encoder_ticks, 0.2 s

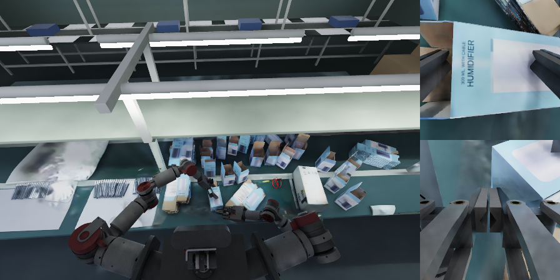R joints 104 -65 -112 -114 50 63 -19, 255 -77 54, 29 72 -63, 93 -37 0, 2. L joints 12 102 -16 -33 -98 65 26, 381 -68 68, -17 -53 -83, -95 -13 28, 82. Camera -96 -27 1210, 65 -1 -76, -3 -100 -1
3230,1305,769,748,2614,2770,1835,2,2188,3207,1870,1676,929,2785,2347,82

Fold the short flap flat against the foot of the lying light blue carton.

3230,1305,769,749,2614,2768,1834,1,2188,3207,1870,1676,929,2785,2347,82
